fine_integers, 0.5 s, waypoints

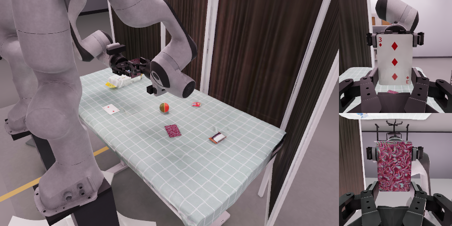R 396 -12 273, -3 100 0, -100 -3 0, 52. L 396 12 218, 3 -100 0, -100 -3 -2, 53. Camera -114 -869 679, 52 64 -56, 78 -63 0
39613,-1196,27338,-12272,11936,12310,5235,39609,1250,21841,12242,-12103,12437,5306

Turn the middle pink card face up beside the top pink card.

39489,-1099,27370,-12273,11925,12328,6842,39611,1266,21848,12251,-12099,12446,4739
